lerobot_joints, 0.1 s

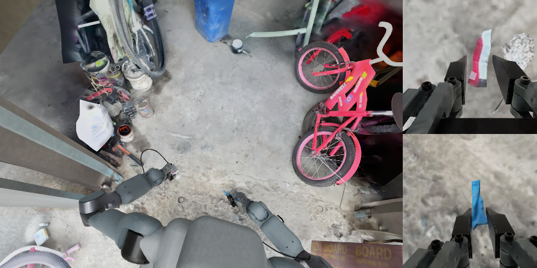R joints -59 46 -27 97 21 -30 -11, 284 -70 80, 24 46 -85, 86 -51 -3, 17. L joints 59 -37 22 -82 -42 26 1, 335 318 14, 33 -15 -93, -53 -85 -5, 28. Camera 101 54 1454, 36 10 -93, 27 -96 0
{"right_j1.pos": -58.8, "right_j2.pos": 46.2, "right_j3.pos": -27.4, "right_j4.pos": 97.2, "right_j5.pos": 20.9, "right_j6.pos": -30.1, "right_j7.pos": -10.6, "right_grip.pos": 17, "left_j1.pos": 58.8, "left_j2.pos": -36.6, "left_j3.pos": 22.3, "left_j4.pos": -81.6, "left_j5.pos": -41.9, "left_j6.pos": 26.1, "left_j7.pos": 0.5, "left_grip.pos": 27}

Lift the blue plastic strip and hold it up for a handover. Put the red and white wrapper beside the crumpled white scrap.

{"right_j1.pos": -52.6, "right_j2.pos": 47.4, "right_j3.pos": -32.1, "right_j4.pos": 95.0, "right_j5.pos": 17.9, "right_j6.pos": -29.5, "right_j7.pos": -15.9, "right_grip.pos": 0, "left_j1.pos": 59.6, "left_j2.pos": -34.4, "left_j3.pos": 21.9, "left_j4.pos": -85.8, "left_j5.pos": -43.4, "left_j6.pos": 27.7, "left_j7.pos": -1.3, "left_grip.pos": 33}
